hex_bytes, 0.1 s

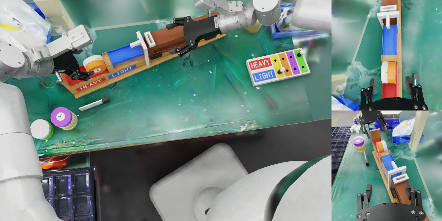R 21 753 381, -90 42 -10, -11 1 99, 70. L -233 771 316, 41 83 37, 47 15 -87, 65. Camera 948, 0 97 22, 100 0 0

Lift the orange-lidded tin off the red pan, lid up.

8008008008008008000008057EF8187D77E484F17C
